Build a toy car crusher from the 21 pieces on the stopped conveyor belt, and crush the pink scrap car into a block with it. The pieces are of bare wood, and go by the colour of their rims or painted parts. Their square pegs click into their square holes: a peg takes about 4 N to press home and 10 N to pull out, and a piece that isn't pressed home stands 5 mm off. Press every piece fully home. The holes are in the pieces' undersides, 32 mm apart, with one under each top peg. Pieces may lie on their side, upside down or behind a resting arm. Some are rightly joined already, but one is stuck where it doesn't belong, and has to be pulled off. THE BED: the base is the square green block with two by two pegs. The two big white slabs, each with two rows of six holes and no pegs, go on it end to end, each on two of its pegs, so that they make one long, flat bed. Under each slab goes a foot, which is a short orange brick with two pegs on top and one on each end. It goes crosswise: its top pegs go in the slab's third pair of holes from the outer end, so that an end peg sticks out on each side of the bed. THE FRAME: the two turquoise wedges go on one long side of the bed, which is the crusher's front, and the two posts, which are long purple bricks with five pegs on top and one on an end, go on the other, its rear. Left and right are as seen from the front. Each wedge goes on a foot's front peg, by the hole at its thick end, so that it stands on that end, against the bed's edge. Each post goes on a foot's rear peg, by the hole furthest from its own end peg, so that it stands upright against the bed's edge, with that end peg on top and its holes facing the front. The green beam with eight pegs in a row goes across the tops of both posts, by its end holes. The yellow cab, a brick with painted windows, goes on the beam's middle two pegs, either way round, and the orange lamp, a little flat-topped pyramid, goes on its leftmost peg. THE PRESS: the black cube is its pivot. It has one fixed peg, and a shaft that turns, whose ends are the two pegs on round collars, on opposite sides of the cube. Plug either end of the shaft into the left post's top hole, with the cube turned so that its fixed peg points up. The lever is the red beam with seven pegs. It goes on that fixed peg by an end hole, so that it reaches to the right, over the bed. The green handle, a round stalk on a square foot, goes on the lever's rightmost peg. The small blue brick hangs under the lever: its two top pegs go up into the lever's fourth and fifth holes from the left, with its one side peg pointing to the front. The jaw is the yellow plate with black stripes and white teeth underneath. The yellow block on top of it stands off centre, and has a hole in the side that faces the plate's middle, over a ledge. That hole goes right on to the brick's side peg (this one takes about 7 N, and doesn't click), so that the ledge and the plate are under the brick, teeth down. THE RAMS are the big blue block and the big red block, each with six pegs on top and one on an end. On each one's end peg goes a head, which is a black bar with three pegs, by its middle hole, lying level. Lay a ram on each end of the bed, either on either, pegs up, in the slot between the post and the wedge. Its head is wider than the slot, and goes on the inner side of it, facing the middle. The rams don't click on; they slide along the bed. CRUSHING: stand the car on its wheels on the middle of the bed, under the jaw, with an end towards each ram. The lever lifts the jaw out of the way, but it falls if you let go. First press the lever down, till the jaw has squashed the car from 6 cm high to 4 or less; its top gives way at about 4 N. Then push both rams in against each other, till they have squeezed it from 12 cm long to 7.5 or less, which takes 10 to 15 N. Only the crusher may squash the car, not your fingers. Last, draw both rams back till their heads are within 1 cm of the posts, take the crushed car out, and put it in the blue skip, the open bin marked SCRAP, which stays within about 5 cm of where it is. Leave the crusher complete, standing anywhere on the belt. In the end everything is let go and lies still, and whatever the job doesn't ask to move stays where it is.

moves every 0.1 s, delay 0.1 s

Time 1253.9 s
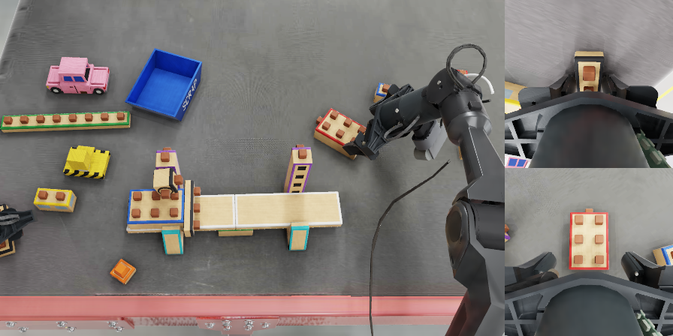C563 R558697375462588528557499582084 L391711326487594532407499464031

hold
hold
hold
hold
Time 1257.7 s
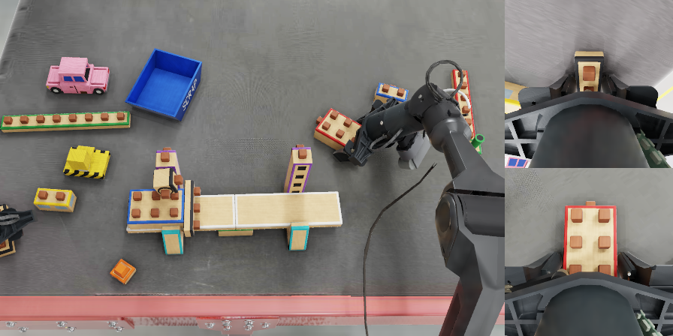C563 R555710377461588527557500582067 L391711326487594532407499464031

R500500501500500500460
R500500501500500500460
R500500501500500500460
R500492501
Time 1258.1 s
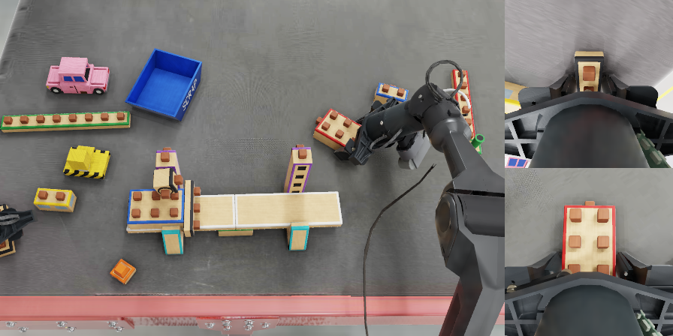C563 R555710377461588527557499582064 L391711326487594532407499464031

R500485501
R499474503502499500490
R497464504504499500490
R493455506508497501490
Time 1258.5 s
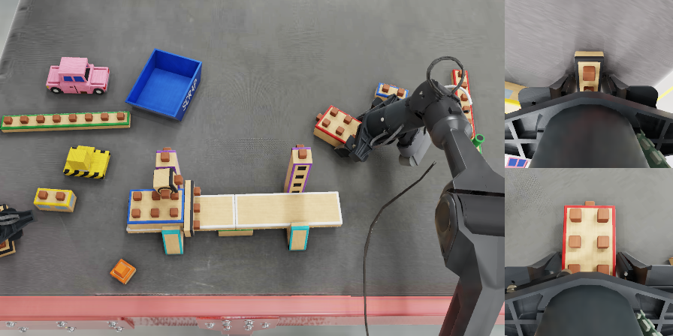C563 R555707378461588528557499583064 L391711326487594532407499464031

R489447508511496502490
R490455507510496502490
R486455505512495503490
R482453504513494504490
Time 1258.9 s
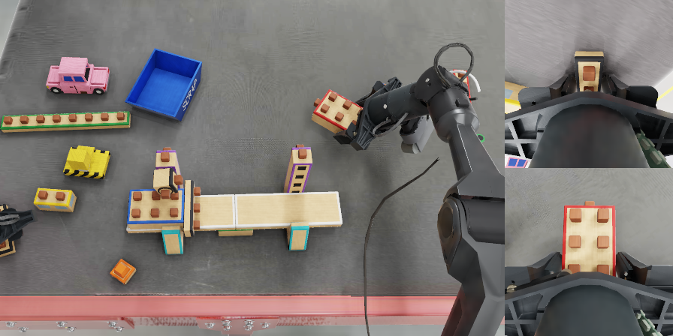C563 R553697380458585532553494584064 L391711326487594532407499464031

R482455503512494504490
R479453501513494504490
R476452499513493505490
R478456498512494505490
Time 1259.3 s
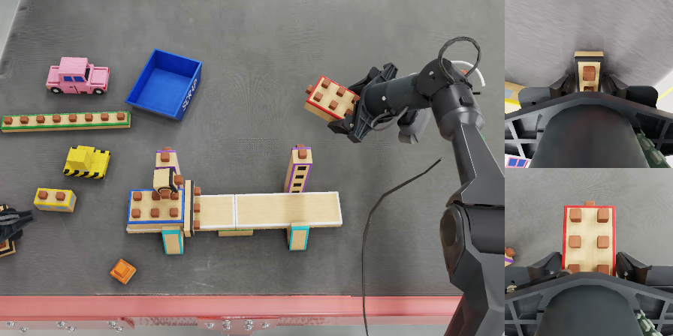C563 R546685380452579539547486587064 L391711326487594532407499464031

R476456495512493506490
R474456492513492506490
R479464493510494505490
R478464491510494506490
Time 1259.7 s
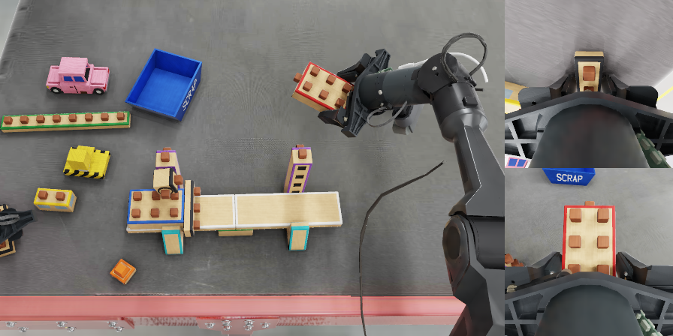C563 R540676379446573542541480589064 L391711326487594532407499464031

R476463489510493507490
R473462486511492507490
R472461484511492507490
R473463482511492508490
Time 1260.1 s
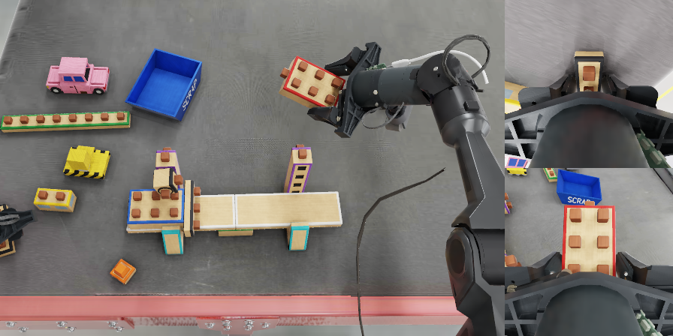C563 R533668375439566543535474590064 L391711326487594532407499464031

R474465482510493508490
R476467482509493508490
R477469482509494508490
R478471481508494508490
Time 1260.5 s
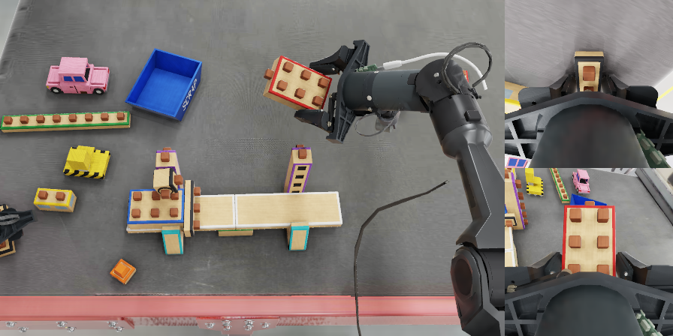C563 R526660369431559543529468590064 L391711326487594532407499464031

R478473481507494507490
R479474481507495507490
R480476480506495508490
R481478480506495508490
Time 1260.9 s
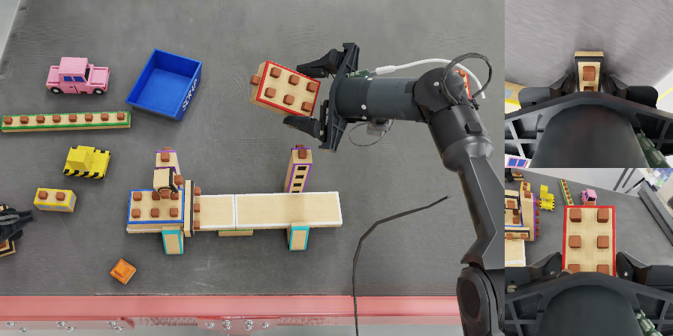C563 R520654363425553541524464590064 L391711326487594532407499464031

R482479481505496508490
R483481481505496508490 L500492500
R484482481504496508490 L500483500
R485485481503496507490 L504471505503500500490
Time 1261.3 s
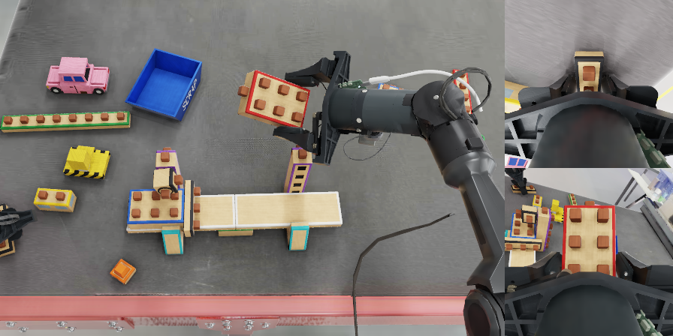C563 R515651355421548538520461590064 L391710326487594532407499464031

R485486480503496507490 L508462510506501500490
R489488487502498506490 L507472509505500499490
R490490489501498506490 L515476511506500497490
R491491489501499506490 L524477513508501496490
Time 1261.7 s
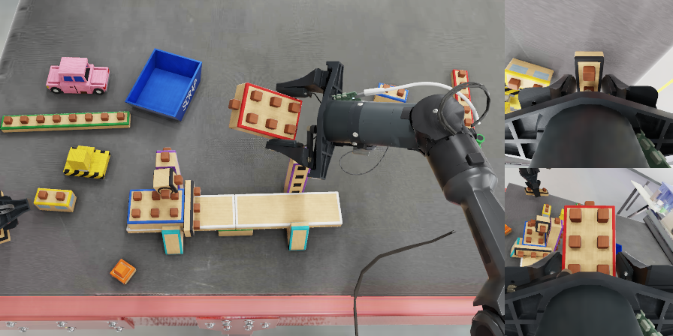C563 R512649349418545536517459590064 L393701329486592538406500466031

R490492488501498507490 L529473516510502495490
R490492487500498507490 L533472516510502494490
R490493487500498506490 L535473515510502493490
R490493486500498506490 L537474513510502493490
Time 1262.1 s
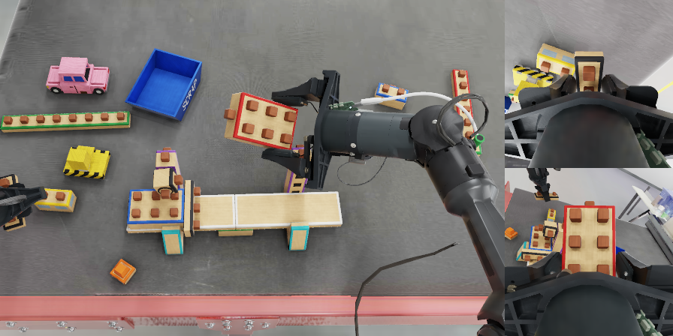C563 R510649345416543534516459590064 L402694334491588547405507469031

R490494486499498506490 L539475510509503492490
R491496486499498506490 L540475509509503491490
R491497486499498506490 L539476508509503491490
R491498486498497506490 L540476506508503490490
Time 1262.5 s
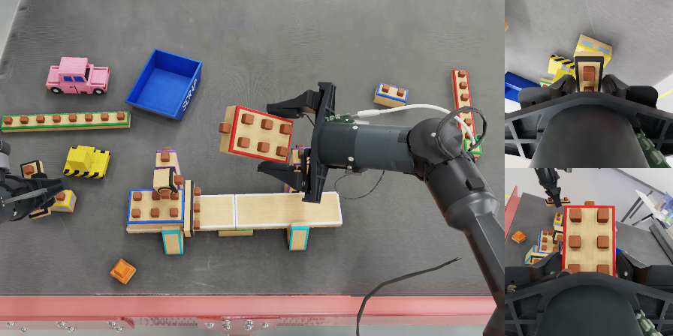C563 R508649339415541532514459590064 L417686337501583556405518476031

R491498486498497506490 L541477504508503490490
R491499486497498506490 L541477503508503489490
R491500485497498506490 L541477501507503489490
R492502485497498506490 L540478499506503488490
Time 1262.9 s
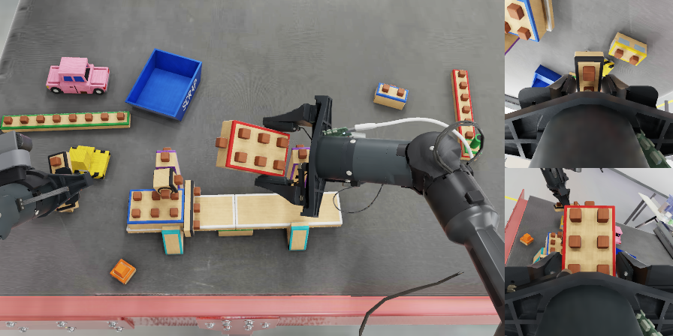C563 R507650334414541530513460591064 L429681337511579560405527482031

R492502486496498505490 L540479498506503488490
R492504485496498505490 L540480495505504487490
R492505485495497505490 L540481492505504487490
R492507484495497505490 L540481491504504487490
